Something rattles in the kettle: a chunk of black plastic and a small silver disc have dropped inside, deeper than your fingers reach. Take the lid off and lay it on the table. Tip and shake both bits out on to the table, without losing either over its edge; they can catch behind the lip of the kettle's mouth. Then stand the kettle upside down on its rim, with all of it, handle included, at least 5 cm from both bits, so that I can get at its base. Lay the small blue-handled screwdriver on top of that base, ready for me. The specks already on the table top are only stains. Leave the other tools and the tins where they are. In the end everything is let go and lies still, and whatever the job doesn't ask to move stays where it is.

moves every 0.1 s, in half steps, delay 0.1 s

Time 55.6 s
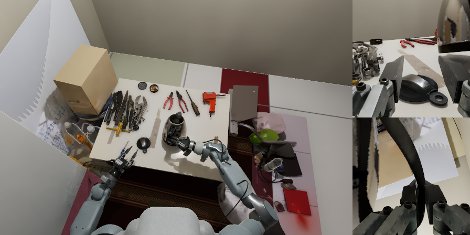C562 R487777360405501532470464412009e603774258 L441799353555495583583501445041e384770207

R492446514472520516492
R490450515473518518492
R492450518474518519492
R495458524474520519492
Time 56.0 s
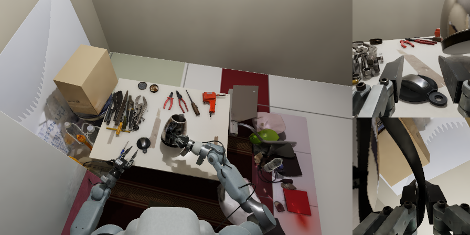C562 R486770364411501546462442428009e601778254 L441799353555495583583501445041e384770207

R496460525474520519492
R497464527475520521492e471522494
R501466530478520522492e470520496
R503474530479520524492 Le509506495
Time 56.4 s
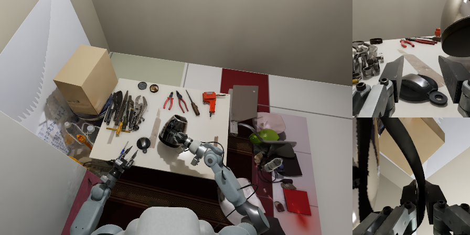C562 R487766370418502557460426445009e595782252 L441799353555495583584500445041e384770207

R504478532478520526492 Le509506495
R510484534478520526492
R514486536478522526492
R516490537479522528493
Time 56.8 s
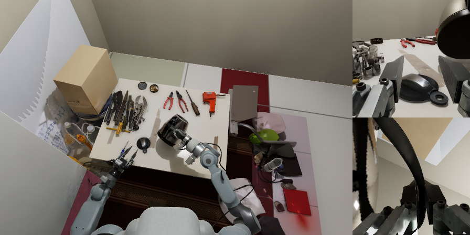C562 R489765378429501571467411468008e586788250 L441799353555495584584500445041e385770207

R517492534480520530493
R523500536480520530493
R527502535482518529493
R528500533481518531493e476508498
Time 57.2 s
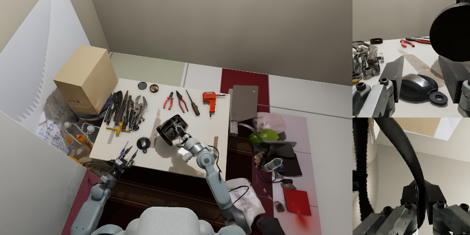C562 R492765384439501579479403485008e577792248 L441799353555495583584500445041e385770206

R530500533482518533493e482504501
R526498529484516532493
R527496526485516534493
R533492525486516536493e487504501
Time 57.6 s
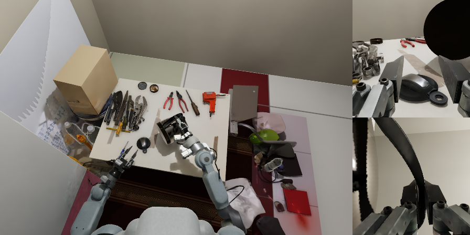C562 R498767391449500586500400500008e572794247 L441799353555495583584500445041e385770206

R537492525486514536493e500500504
R535488521488512532493
R538484522489514534493
R540488521489514536493e494502501
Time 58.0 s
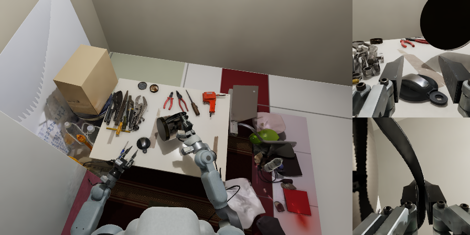C562 R506767396460499592527404511008e569795247 L441799353555495583584500445041e385771206

R541496520490514538493e506498503
R543502519489512534493
R540506518488510535493
R543514519486510536493e499500503
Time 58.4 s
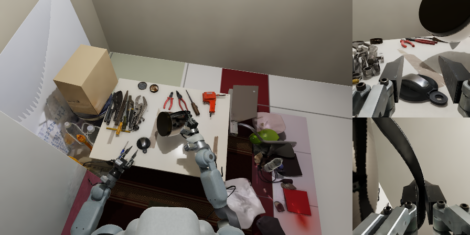C562 R515768401469499595552416516008e567795247 L441799353555495583584500445041e385771206

R544522521484510537493e513496506
R544526521485508534493
R541526520485506534492
R541532520484506537492e506498506
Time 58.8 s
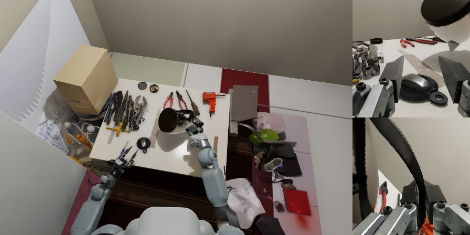C562 R523774404474504597572435522009e567795247 L441799353555495583584500445041e385771206

R540538518484506537492e516496507
R538542518484506532492
R537542516483506535492
R536542514485506538492e505498504
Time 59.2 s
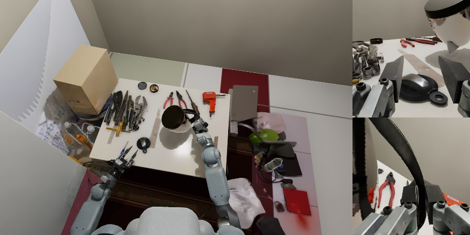C562 R531784408476511596587458526009e567795248 L441799353555495583584500445041e385771206

R536546514487506537492e514496504 Le507506496
R535548510488506535492 Le507506496
R531544505489506536492
R531540498491508537492e501502490
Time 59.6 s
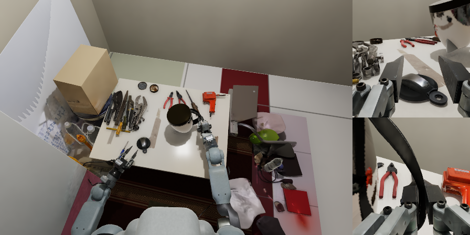C562 R538795410476515596596486526009e567795248 L441799353555495583584500445041e386771206

R533540493492508539492e513500486
R534536487491506537492
R532532484490506538492
R531520482490508538492
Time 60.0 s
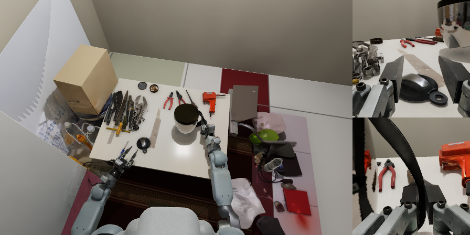C562 R544802408477516596597511522009e567796245 L441799353555495583584500445041e386771206

R528514480493506536492e513500479
R515502487498504524492e531496485
R514500488497504518492
R504498484496502525492
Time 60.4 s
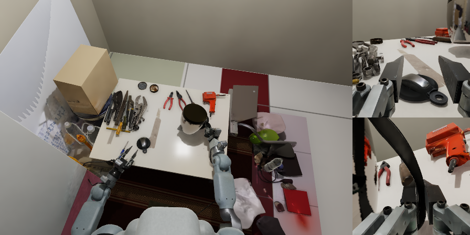C562 R550808404477517596592536515009e568796241 L441799353555495583584500445041e386771206

R510496485496504525492e510500485
R512492489497506523492e516498488
R506490490497504520492
R500490488498502522492
